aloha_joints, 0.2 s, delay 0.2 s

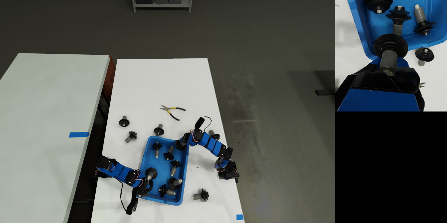R joints 29 6 -27 93 9, 108 -87 140, 12 27 -95, 31 90 30, 25. L joints 24 5 -21 93 13, -100 95 126, -7 -20 -98, 26 94 -21, 25. Camera -183 9 954, 50 -2 -86, 1 -100 2
[0.418, 0.087, -0.359, 1.623, 0.218, 0.22, 0.507, 0.113, -0.464, 1.620, 0.166, 0.22]

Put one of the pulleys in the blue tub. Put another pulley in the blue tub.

[0.175, 0.166, -0.455, 1.622, -0.211, 0.07, 0.425, 0.271, -0.496, 1.630, -0.058, 0.08]
